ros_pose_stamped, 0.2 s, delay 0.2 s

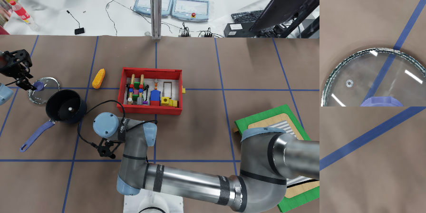R 305 141 26, 0 0 -100, 51 86 0, 37. L 585 633 92, 0 0 -100, -87 -49 0, 76. Camera 188 -20 788, 36 -1 -93, 0 -100 1
right_pose: {position: {x: 0.3048, y: 0.1406, z: 0.0255}, orientation: {x: 0.266, y: 0.964, z: 0.001, w: 0.001}}
right_gripper: {position: 0.0367}
left_pose: {position: {x: 0.5854, y: 0.6333, z: 0.0920}, orientation: {x: 0.863, y: -0.506, z: -0.002, w: 0.000}}
left_gripper: {position: 0.0762}

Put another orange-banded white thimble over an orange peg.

right_pose: {position: {x: 0.3051, y: 0.1384, z: 0.0223}, orientation: {x: 0.266, y: 0.964, z: 0.000, w: 0.001}}
right_gripper: {position: 0.0373}
left_pose: {position: {x: 0.5854, y: 0.6333, z: 0.0922}, orientation: {x: 0.863, y: -0.506, z: -0.002, w: 0.000}}
